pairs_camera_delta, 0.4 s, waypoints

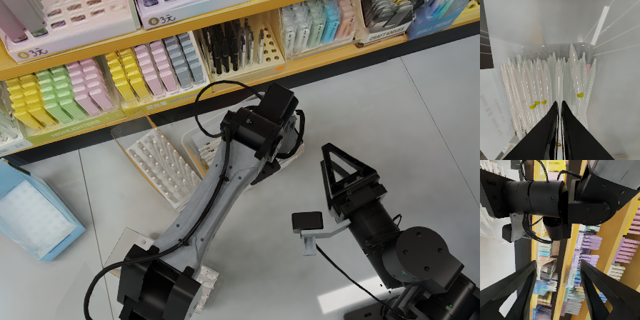R 134 1 568, -44 -81 38, -18 -33 -93, 65. L 20 0 778, -3 13 99, 52 85 -10, 7. Camera 792, 0 -31 -95

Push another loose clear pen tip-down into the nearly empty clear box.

R: rotation rx=+0.0 ry=+0.1 rz=+0.0 grip=+1 | L: position x=+1 y=-10 z=-71 rotation rx=+1.0 ry=+1.7 rz=-2.6 grip=-7
